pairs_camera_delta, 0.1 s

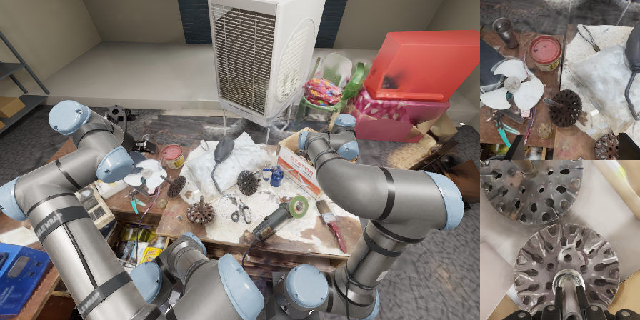R 433 43 1064, 1 66 75, 100 0 -2, 16. L -358 -29 740, 3 21 98, 100 1 -3, 87. Camera 955, -1 -65 -76

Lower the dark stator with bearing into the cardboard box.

R: position x=-2 y=+7 z=+5 rotation rx=+0.2 ry=+0.0 rz=+0.0 grip=-16
